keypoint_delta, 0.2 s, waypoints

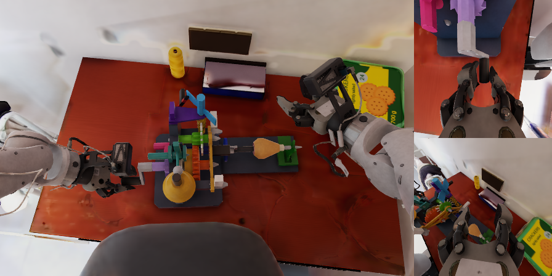R 173 561 324, -58 36 73, 78 0 62, 59. L -192 763 185, 67 75 1, 3 -1 -100, 21. Camera 852, 0 93 37, 100 0 0

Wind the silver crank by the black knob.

R500500500496500497503500503 L500504510498501523499500480
